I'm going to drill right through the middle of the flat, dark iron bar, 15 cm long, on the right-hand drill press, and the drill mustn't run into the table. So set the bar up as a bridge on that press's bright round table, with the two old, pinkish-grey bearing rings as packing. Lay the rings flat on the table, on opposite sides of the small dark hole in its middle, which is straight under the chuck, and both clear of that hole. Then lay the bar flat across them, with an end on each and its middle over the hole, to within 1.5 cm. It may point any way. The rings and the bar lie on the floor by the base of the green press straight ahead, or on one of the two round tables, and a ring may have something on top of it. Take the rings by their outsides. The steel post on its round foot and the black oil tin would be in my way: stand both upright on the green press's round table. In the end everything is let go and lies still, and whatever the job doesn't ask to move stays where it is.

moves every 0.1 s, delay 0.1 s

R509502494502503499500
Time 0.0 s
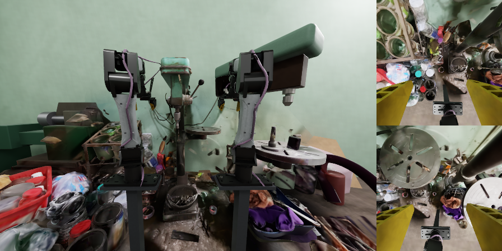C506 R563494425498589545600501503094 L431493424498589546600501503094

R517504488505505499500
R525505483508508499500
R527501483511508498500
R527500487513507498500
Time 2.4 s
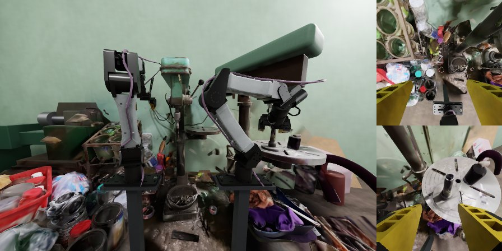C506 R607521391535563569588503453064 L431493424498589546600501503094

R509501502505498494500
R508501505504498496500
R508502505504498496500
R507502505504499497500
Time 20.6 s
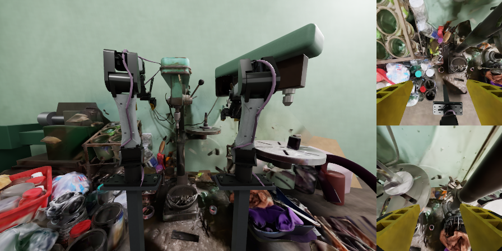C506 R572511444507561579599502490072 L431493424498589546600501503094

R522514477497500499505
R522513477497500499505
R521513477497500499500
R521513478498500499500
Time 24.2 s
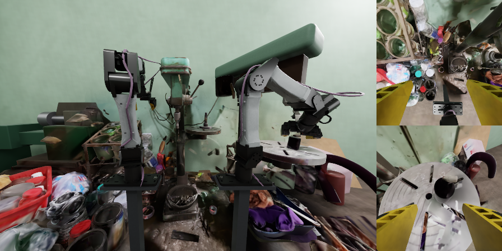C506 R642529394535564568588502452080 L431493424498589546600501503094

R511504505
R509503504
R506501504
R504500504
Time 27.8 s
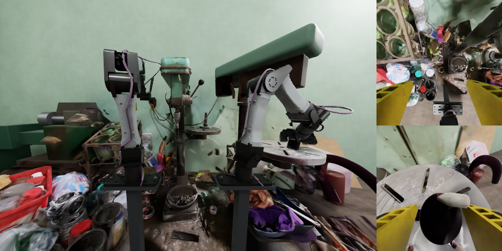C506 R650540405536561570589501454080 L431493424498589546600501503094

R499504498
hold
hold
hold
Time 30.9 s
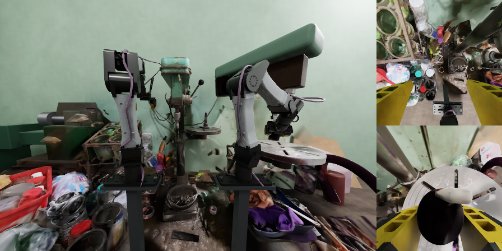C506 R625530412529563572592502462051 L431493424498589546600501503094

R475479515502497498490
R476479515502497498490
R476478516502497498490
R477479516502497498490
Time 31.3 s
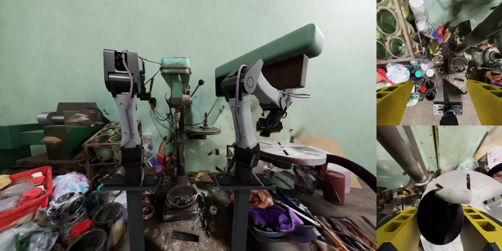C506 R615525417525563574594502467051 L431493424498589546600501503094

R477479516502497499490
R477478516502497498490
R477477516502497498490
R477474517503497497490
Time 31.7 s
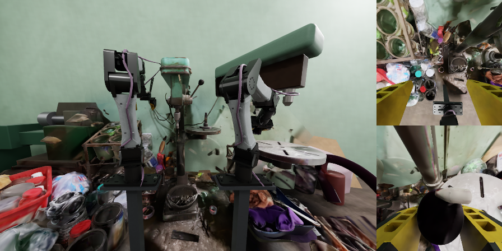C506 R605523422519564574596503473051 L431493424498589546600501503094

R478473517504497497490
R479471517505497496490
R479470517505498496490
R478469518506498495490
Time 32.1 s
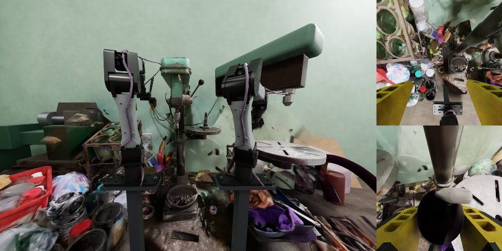C506 R594522426513566574598504480051 L431493424498589546600501503094

R478468518506497496490
R479468518506498496490
R479468518507498496490
R478468518507498496490
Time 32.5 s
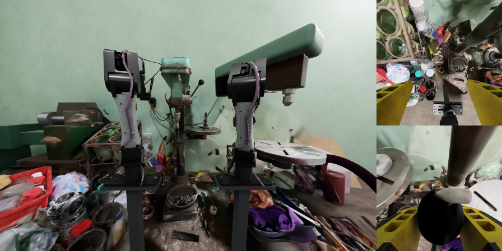C506 R583520431508566574599503486051 L431493424498589546600501503094

R478467517507498496490
R479466517507499497490
R480466518508500497490
R480467518508500497490
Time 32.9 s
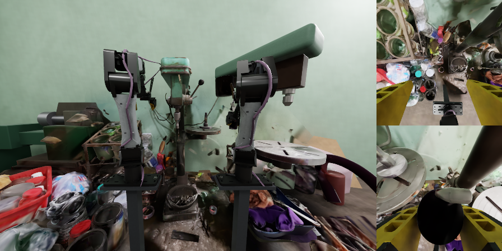C506 R573517434504567574600502493051 L431493424498589546600501503094

R480469519508500497490
R480469520508501498490
R479471522508501498490
R479472523508501499490
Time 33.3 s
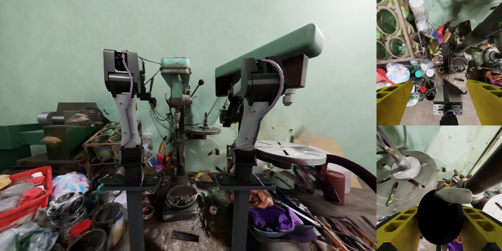C506 R563515438501566575600501498051 L431493424498589546600501503094

R478473523509501499490
R478473525511502499490
R477473526512501499490
R477472529513501499490
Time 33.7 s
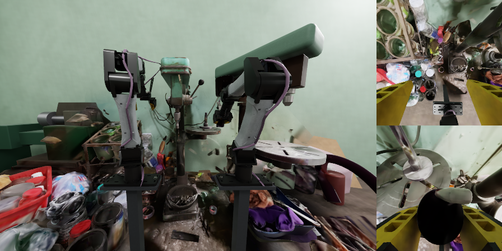C506 R552515441498568573600501502051 L431493424498589546600501503094

R476472530514501500490
R474472530514500500490
R475473529514499501490
R476475528514499502490
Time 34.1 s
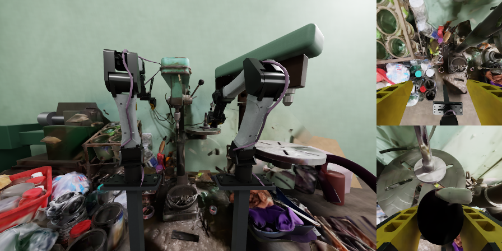C506 R542518444495567574600499507051 L431493424498589546600501503094

R482478525513499502490
R485481522512500502490
R493484518511501502490
R497488515509502502490
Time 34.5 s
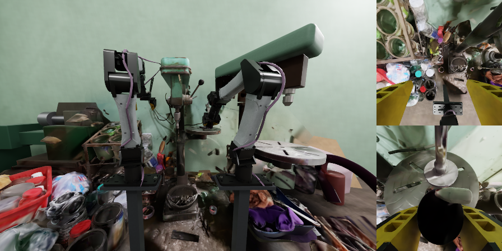C506 R536519448492566575599499511051 L431493424498589546600501503094

R501493512508502501490
R502495511507502501490
R501493511507502501490
R501491512507502501490
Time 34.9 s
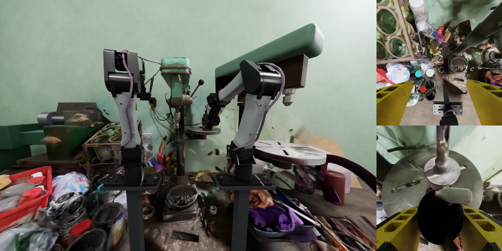C506 R535521447492566575599500511051 L431493424498589546600501503094

R501491511506502501490
R501493510505502501490
R500496508504501500490
R499498507503500500490
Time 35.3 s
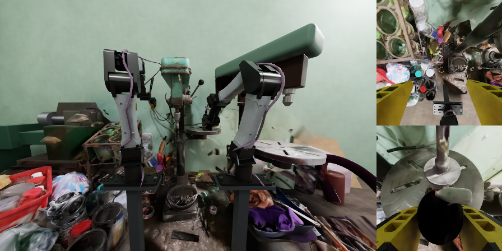C506 R535522448492565576599500510051 L431493424498589546600501503094

R499499506
R499499506
R499499506
R500499505
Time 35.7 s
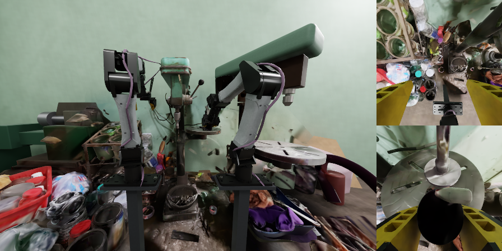C506 R535522448492564576599500510051 L431493424498589546600501503094

R500499505
R500499505
R500499505
R500499504
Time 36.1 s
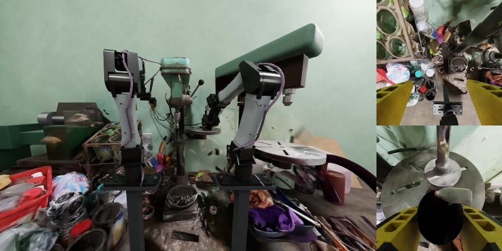C506 R535522449492564577599500510051 L431493424498589546600501503094

R500499502
hold
hold
R501499501500499500526
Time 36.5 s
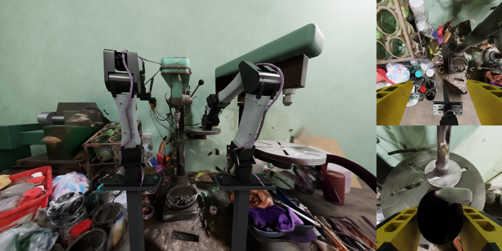C506 R535522449492563577599500510051 L431493424498589546600501503094

R501499501500499500526
R501499501500499500521
R500497500
R500496500
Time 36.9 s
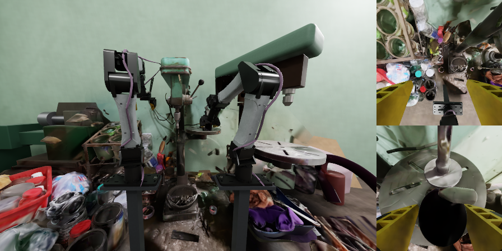C506 R535522449492564577599499511076 L431493424498589546600501503094

R500496500
R500493495
R501489491
R502484484
R503481479
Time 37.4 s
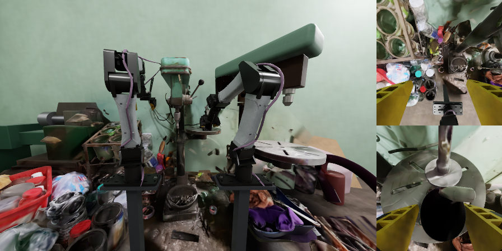C506 R535521448491563577599500512076 L431493424498589546600501503094

R503481474
R503484471
R501488467498502500500
R501492464497503500500
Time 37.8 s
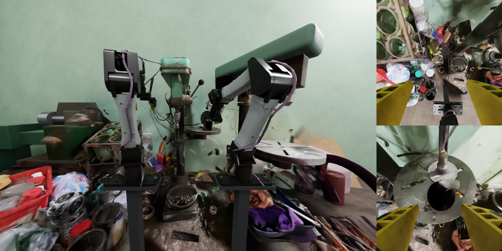C506 R536515441490561578599500512076 L431493424498589546600501503094

R502500462496505499500
R505508461495506499500
R506519462493507499500
R507525464492508499500
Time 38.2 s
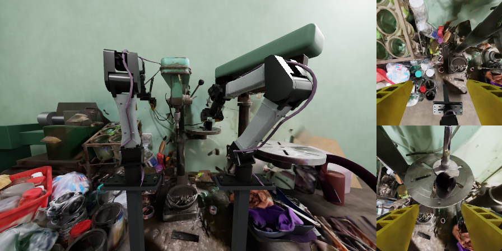C506 R534512431490561579599500512076 L431493424498589546600501503094

R507530469493509499500
R507533473493509498500
R508535478494510498500
R508535483495510499500
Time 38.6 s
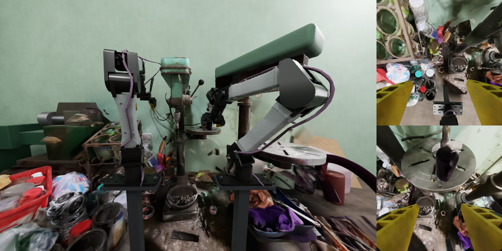C506 R534520421493566575600500509076 L431493424498589546600501503094

R508535487496510499500
R507534490497510500500
R505532494498509500500
R504530497499509501500
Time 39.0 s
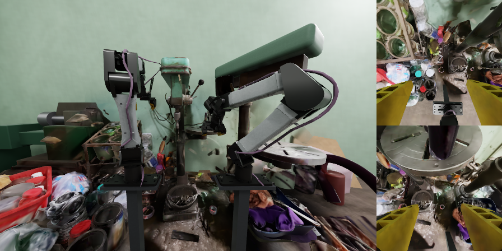C506 R535532416499571570600498504076 L431493424498589546600501503094

R503529499500509501500
R502530500500509501500
R502531500501509501500
R502530501501510502500
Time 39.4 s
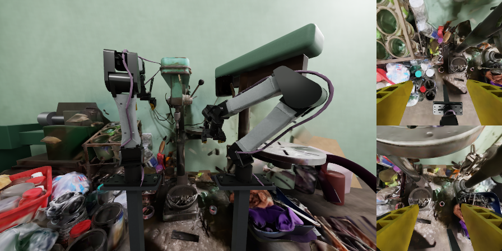C506 R535544414502574567600498498076 L431493424498589546600501503094

R502529502502510502500
R501528504502510502500
R500529504502510502500
R500529504502510502500
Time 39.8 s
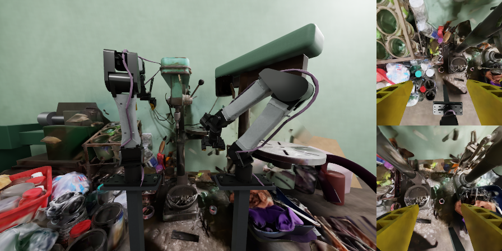C506 R535555413507577564600498492076 L431493424498589546600501503094

R500528505503510502500
R500527506503510503500
R499527507503510503500
R499528507503510503500
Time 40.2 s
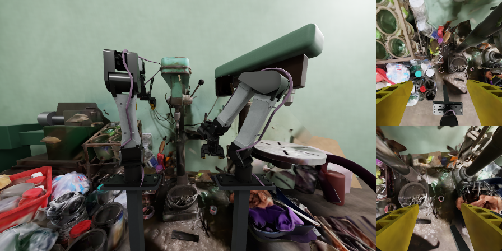C506 R535567412512580559599497486076 L431493424498589546600501503094

R498528507503510502500
R498527507503510503500
R499527507503510503500
R499527507503510503500
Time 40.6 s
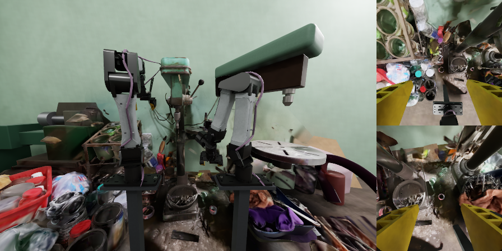C506 R535579413515582555598496479076 L431493424498589546600501503094

R500528506502509502500
R499528506503509502500
R497527508504508503500
R495527509505508503500
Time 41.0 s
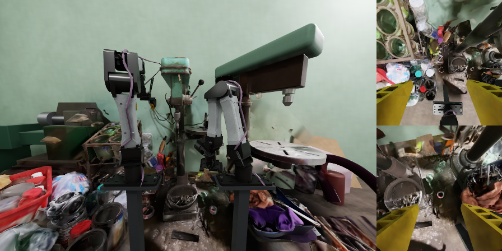C506 R535590411519584551596495472076 L431493424498589546600501503094

R495527508505507502500
R496528506506507502500
R498528504506507501500
R500529502506507500500
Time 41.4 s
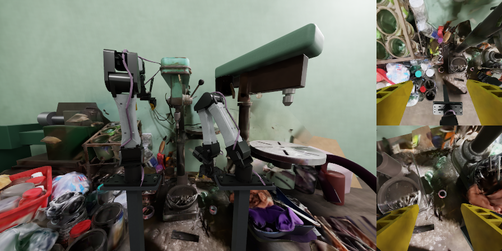C506 R534601412519585550595497468076 L431493424498589546600501503094

R501529502506506500500
R502529502506506500500
R504529501506506499500
R505529501506506499500
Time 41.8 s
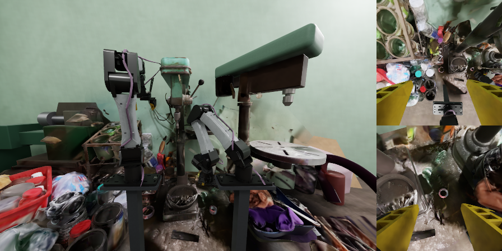C506 R534612411520584550594498465076 L431493424498589546600501503094

R507529501505506498500
R509530501504506498500
R513529502502506498500
R515530503501506498500
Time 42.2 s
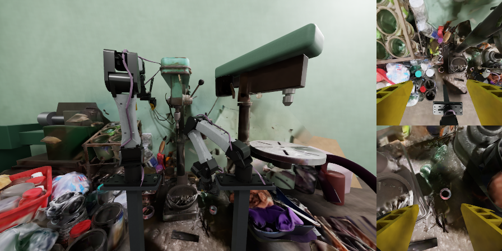C506 R533623412521583552592500462076 L431493424498589546600501503094

R518529505499506499500
R520530505498506499500
R516521501497503498500
R513519500496501498500
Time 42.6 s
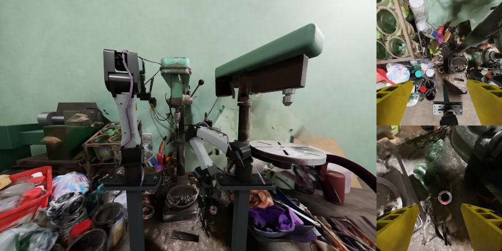C506 R537633415523583551590502456076 L431493424498589546600501503094

R512517499495500499500
R513519500495501499500
R514517496495501498500
R512515494495500497500
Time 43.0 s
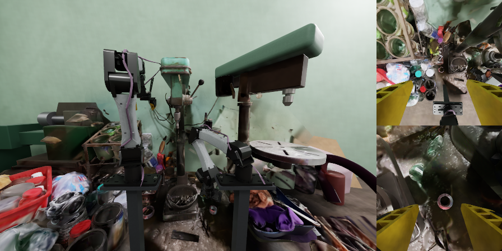C506 R538637418522584549589503454076 L431493424498589546600501503094

R509513492495500498500
R509513493496500498500
R511513492496501498500
R511514492495501497500
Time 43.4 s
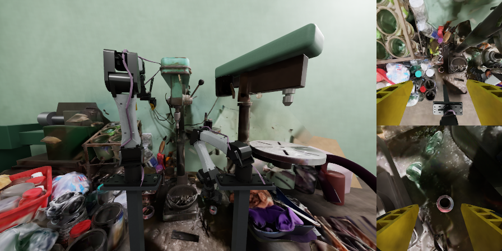C506 R539640419521585548589503455076 L431493424498589546600501503094

R511513492495501497500
R510511492496501497500
R511509488495501497500
R511507486495500496500
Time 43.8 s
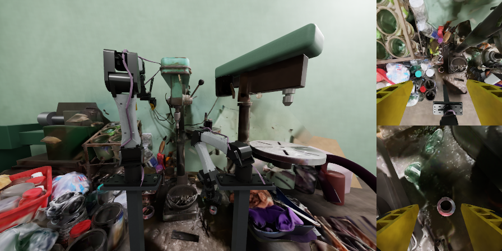C506 R539643420521585548589504454076 L431493424498589546600501503094

R510506487495500496500
R509505488496501497500
R509505488496501497500
R509505489496501497500
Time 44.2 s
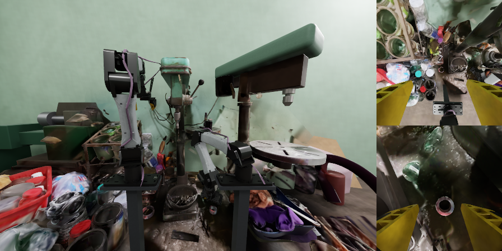C506 R540643419521586547589503455076 L431493424498589546600501503094

R507503491497501497500
R505501495
R503500497
R502499499
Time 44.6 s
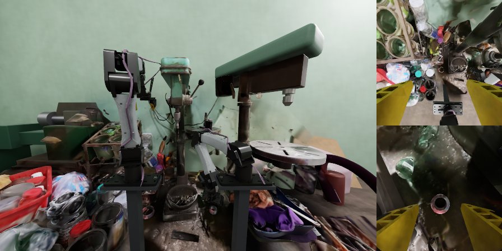C506 R541644417523587544589500454076 L431493424498589546600501503094

hold
hold
hold
hold
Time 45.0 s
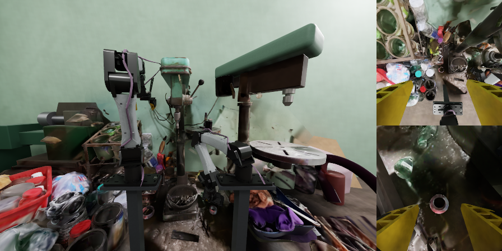C506 R542644417524587544589499454076 L431493424498589546600501503094

hold
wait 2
R500507500
R500513500
R500520500
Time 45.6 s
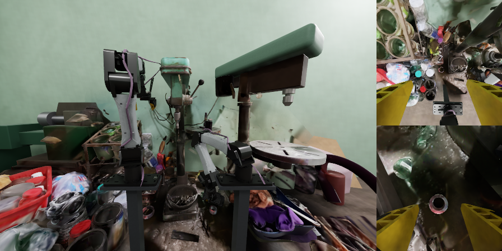C506 R542645416524586544589499454076 L431493424498589546600501503094

R499522502
R497515504
R496513505
R496511506
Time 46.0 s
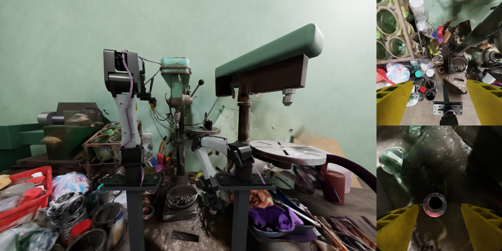C506 R543651415525587543589497454076 L431493424498589546600501503094

R497512506
R498509504
R498508504
R497508505
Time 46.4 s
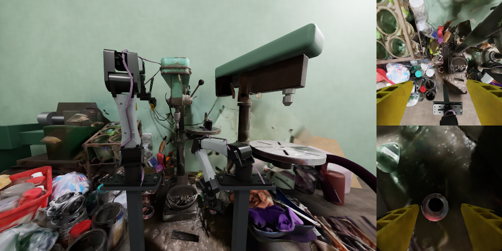C506 R543655415525587543589498454076 L431493424498589546600501503094

R497508505
R497507505
R497507507
R497505506
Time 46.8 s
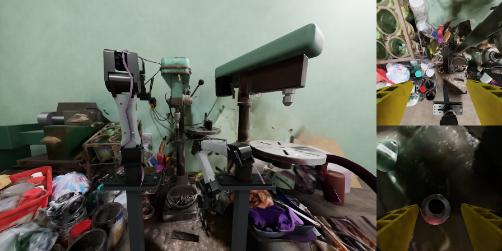C506 R543657416524586544589498454076 L431493424498589546600501503094

R498503504
R499502502
R499502501
R499502501
R499502502
R499502502
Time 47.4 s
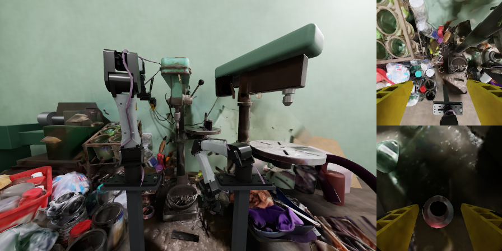C506 R542658417524586544589499454076 L431493424498589546600501503094

hold
hold
hold
hold
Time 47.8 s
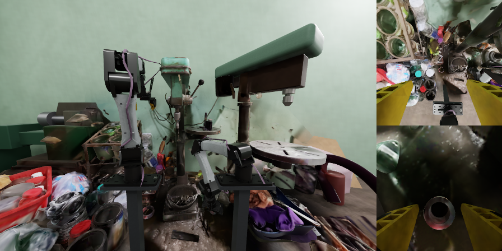C506 R542658417524586545589499454076 L431493424498589546600501503094

R500500500500500501460
R500500500500500501460
R500500500500500501467
R500500500500500500477
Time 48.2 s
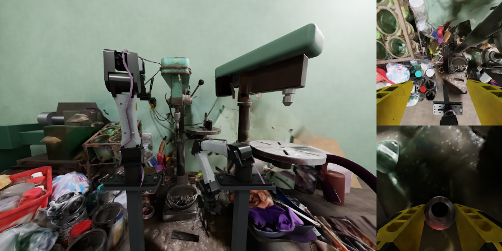C506 R542658417524586545589499454048 L431493424498589546600501503094

R500500500500500500477
R500500500500500500477
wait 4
R500496501
R500492502
R500487503501499499490
R499482505
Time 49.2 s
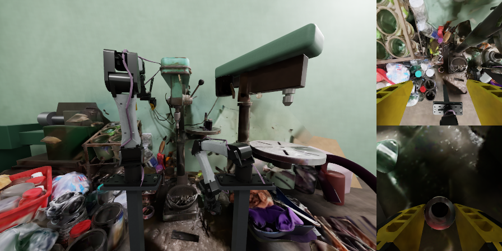C506 R543658416524587544589498454048 L431493424498589546600501503094

R494472509504500500490
R490462514506501501490
R486448512508504501490
R485440508509506500490
